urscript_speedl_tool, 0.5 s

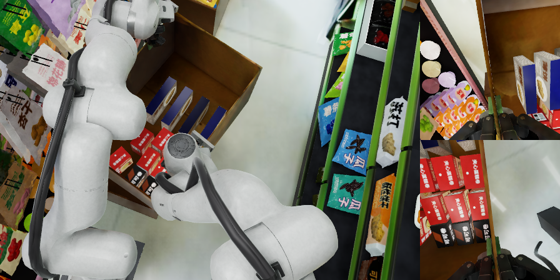R 11 1303 296, 0 100 -1, 82 -1 -57, 5. L -108 1307 777, 0 100 -1, 82 0 -57, 5. Camera 1818, 8 95 31, 100 -8 0

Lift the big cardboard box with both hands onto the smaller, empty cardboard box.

speedl(in_tool([0.001, -0.002, 0.000, 0.00, 0.00, 0.00]), a=5) # right
rq_move(125) # right
speedl(in_tool([-0.001, 0.003, -0.002, -0.01, 0.00, 0.00]), a=5) # left
rq_move(123) # left
